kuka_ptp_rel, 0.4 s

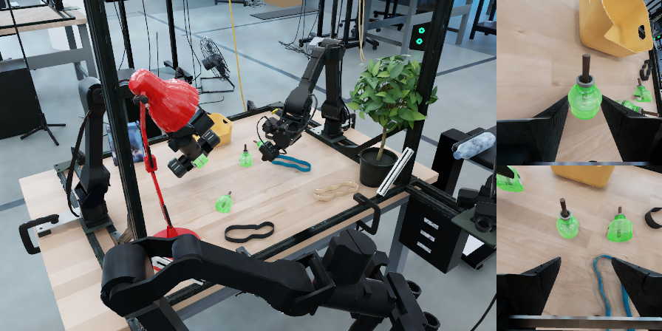R joints 23 107 64 -50 35 93, -25 -146 56, 55 17 -81, 35 -94 3, 79. L joints 2 101 49 -6 -24 -87, 82 77 51, 43 -47 -77, -3 -86 50, 46. Camera -1011 598 784, 71 -46 -53, -55 -83 -1

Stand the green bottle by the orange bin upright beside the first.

R: PTP_REL {A1 -2.90, A2 -6.19, A3 -3.54, A4 -0.10, A5 -10.70, A6 -6.30}
R: GRIP(79.6)
L: PTP_REL {A1 -6.35, A2 3.35, A3 1.04, A4 2.59, A5 -8.72, A6 6.13}
L: GRIP(34.7)
